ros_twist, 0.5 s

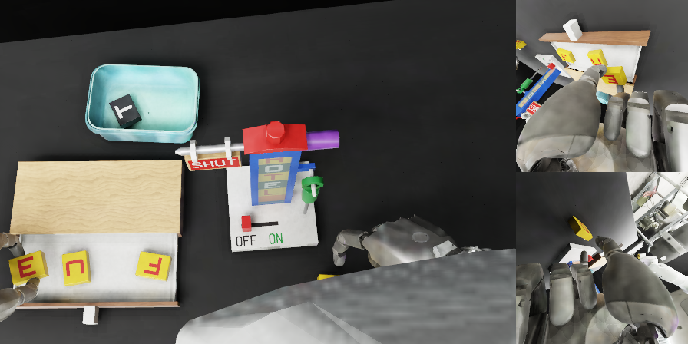R 278 -84 70, -8 50 -86, -100 -1 9, 30, tips -46 -77 197, -44 -114 198, -24 -79 96, -4 -83 91, 16 -88 80. L 363 355 64, 12 -32 -94, 90 44 -4, 35, tips -46 73 197, -46 118 198, -25 76 99, -5 79 94, 14 82 84. Camera 191 54 871, 31 -5 -95, -17 -99 0

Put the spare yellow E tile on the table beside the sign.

right_twist: {linear: {x: 0.000, y: 0.000, z: 0.000}, angular: {x: 0.00, y: 0.00, z: 0.00}}
right_gripper: {position: 0.032}
right_thumb: {thumb_x: 0.000, thumb_y: 0.000, thumb_z: 0.000}
right_index: {index_x: 0.000, index_y: 0.000, index_z: 0.000}
right_middle: {middle_x: 0.000, middle_y: 0.000, middle_z: 0.000}
right_ring: {ring_x: 0.000, ring_y: 0.000, ring_z: 0.000}
right_little: {little_x: 0.000, little_y: 0.000, little_z: 0.000}
left_twist: {linear: {x: -0.011, y: -0.058, z: -0.009}, angular: {x: -0.04, y: -0.02, z: -0.12}}
left_gripper: {position: 0.029}
left_thumb: {thumb_x: 0.000, thumb_y: 0.000, thumb_z: 0.000}
left_index: {index_x: 0.000, index_y: 0.000, index_z: 0.000}
left_middle: {middle_x: 0.000, middle_y: 0.000, middle_z: 0.000}
left_ring: {ring_x: 0.000, ring_y: 0.000, ring_z: 0.000}
left_little: {little_x: 0.000, little_y: 0.000, little_z: 0.000}
